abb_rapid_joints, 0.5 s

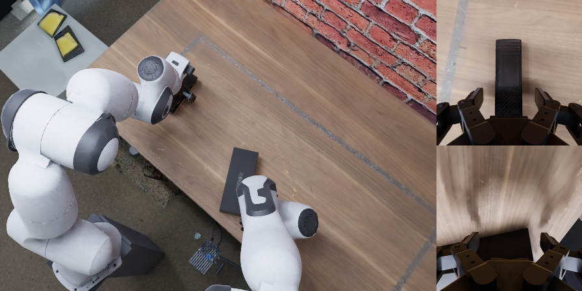R joints 16 16 8 -146 64 155 -1, 387 -39 27, -6 42 -90, -99 -16 0, 85. L joints 16 21 -2 -139 -7 175 -33, 536 389 54, 27 4 -96, 15 -99 0, 72. Camera 184 -79 1325, 22 19 -96, 65 -76 0
T_ROB_R: MoveAbsJ [16.3,15.9,7.9,-145.5,63.7,155.1,-0.6], vmax, fine, tool0;
T_ROB_R: g_MoveTo 84.9;
T_ROB_L: MoveAbsJ [16.3,20.6,-2.2,-138.7,-6.5,174.9,-32.9], vmax, fine, tool0;
T_ROB_L: g_MoveTo 72.2;

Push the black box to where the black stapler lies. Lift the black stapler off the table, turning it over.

T_ROB_R: MoveAbsJ [21.7,21.2,9.5,-137.8,61.1,157.3,9.1], vmax, fine, tool0;
T_ROB_L: MoveAbsJ [16.2,20.8,-2.1,-138.6,-6.5,175.0,-33.2], vmax, fine, tool0;
T_ROB_L: g_MoveTo 3.4;
